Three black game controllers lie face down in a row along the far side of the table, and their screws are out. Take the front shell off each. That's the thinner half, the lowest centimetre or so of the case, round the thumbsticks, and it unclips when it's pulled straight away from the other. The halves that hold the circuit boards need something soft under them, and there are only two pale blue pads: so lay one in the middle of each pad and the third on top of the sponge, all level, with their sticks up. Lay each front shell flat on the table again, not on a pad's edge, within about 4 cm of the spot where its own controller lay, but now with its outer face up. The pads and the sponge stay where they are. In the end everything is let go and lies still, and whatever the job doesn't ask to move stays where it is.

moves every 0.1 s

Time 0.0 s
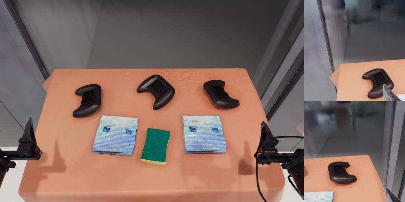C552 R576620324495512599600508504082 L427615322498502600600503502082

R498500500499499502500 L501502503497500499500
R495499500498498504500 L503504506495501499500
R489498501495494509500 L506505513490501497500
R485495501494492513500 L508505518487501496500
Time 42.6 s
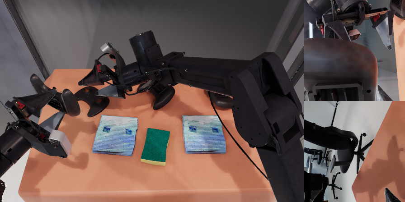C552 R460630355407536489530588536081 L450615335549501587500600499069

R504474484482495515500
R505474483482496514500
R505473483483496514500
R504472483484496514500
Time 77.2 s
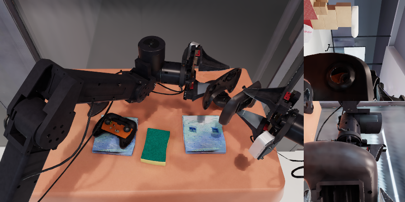C552 R554613337419500559500400501069 L549614353599500487500400500068

L484511517510500507490
L483516515514499511490
L482518514517499513490
L482516513519498514490
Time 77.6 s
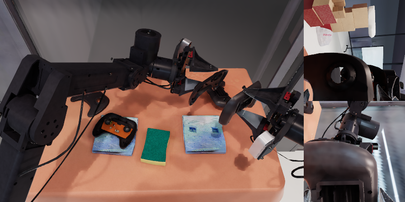C552 R554613337419500559500400501069 L542621359598517489515402485068

L481516513520498514490
L481517514519498514490
L481517514519498514490
L480516514519498514490
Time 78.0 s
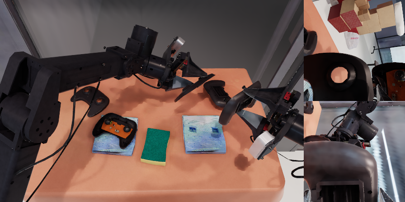C552 R554613337419500559500400501069 L535629364593537498534413466068

L481515514520499514490
L481514515520499514490
L481514515519498514490
L481513515519498514490
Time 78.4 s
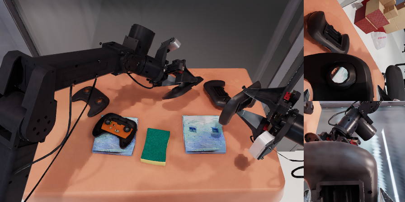C552 R554613337419500559500400501069 L529636369584553510550430449068

L480514516519498514490
L480515515519498515490
L480516515518498515490
L480515516518498515490
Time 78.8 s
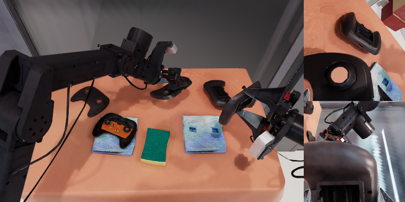C552 R554613337419500559500400501069 L522644374571565525564454438068

L481514516519499514490
L481513517520499514490
L482511517520498514490
L483512516519498513490
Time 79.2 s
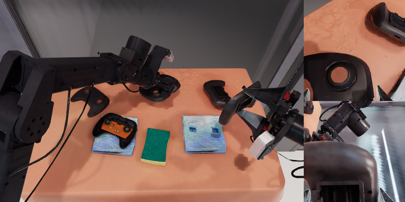C552 R554613337419500559500400501069 L514651379557571541571481433068

L485513515518499512490
L490515512513499508490
L494515508508500505490
L497517504504500503490
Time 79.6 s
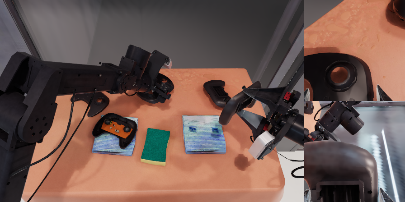C552 R554613337419500559500400501069 L511657383550570551573498432068

L498513502503500502490
L499510501
L500508501
L500509500
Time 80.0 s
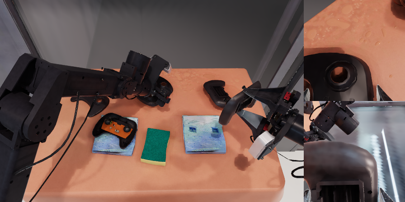C552 R554613337419500559500400501069 L510661383549570552573500432068

L500509500
L499508500
L499506499
L499505500
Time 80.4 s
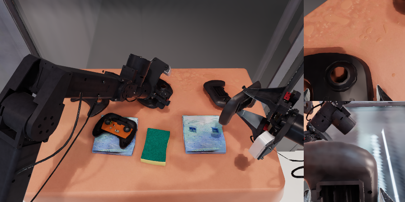C552 R554613337419500559500400501069 L510663383549570552573500432068

L500505500
L499504500
L499502500
hold
